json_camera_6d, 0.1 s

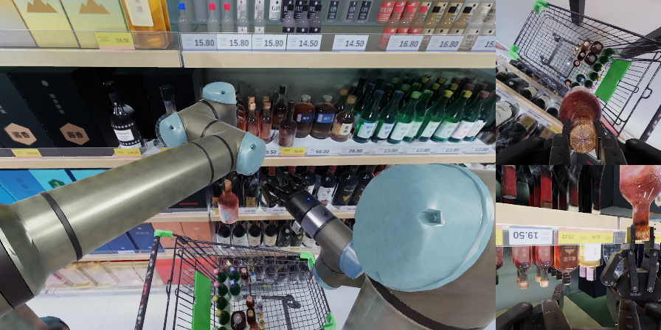R 67 28 655, -54 -56 63, -84 34 -41, 51. L -69 63 721, -1 75 66, -82 37 -43, 26. Camera 1871, 1 -75 -66
{"right": {"position": [0.067, 0.028, 0.655], "rotation": [-0.015, 0.754, 0.657, -0.843, 0.344, -0.414], "gripper": 0.051}, "left": {"position": [-0.069, 0.063, 0.721], "rotation": [0.571, 0.544, -0.615, -0.821, 0.372, -0.433], "gripper": 0.026}}

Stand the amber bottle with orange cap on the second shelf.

{"right": {"position": [0.056, 0.038, 0.650], "rotation": [-0.014, 0.755, 0.656, -0.833, 0.353, -0.425], "gripper": 0.050}, "left": {"position": [-0.034, 0.012, 0.691], "rotation": [0.571, 0.545, -0.614, -0.821, 0.373, -0.432], "gripper": 0.000}}
